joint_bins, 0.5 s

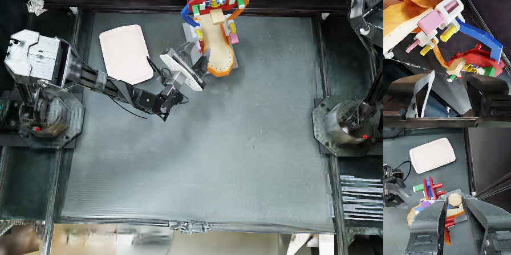R joints -50 20 -47 33 84 -41, 322 -36 378, 1 70 -71, 100 -2 -2, 17. L joints -1 20 27 111 72 79, 181 -6 184, 87 -49 0, 37 66 65, 39. Camera -284 22 937, 28 0 -96, 2 -100 1

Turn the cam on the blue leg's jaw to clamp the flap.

128 128 128 128 128 128 0 125 134 132 128 133 48 145
